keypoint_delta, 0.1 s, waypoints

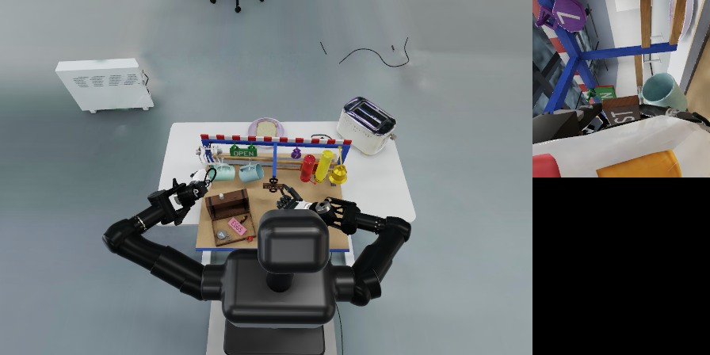R 73 1103 600, -41 -11 91, -15 99 5, 38, tips -45 115 189, -51 179 199, -51 123 149, -71 125 142, -93 128 136. L -299 1090 569, -50 86 -12, 37 34 86, 60, tips -1 124 173, 2 204 183, 17 140 131, 32 150 122, 53 158 115. Camera 1299, 0 86 51, 100 0 0

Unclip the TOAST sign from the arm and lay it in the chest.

R500510502493520497504445497t500500500i500500500 L500500500501502505498498497t500501500i500499500l500500500
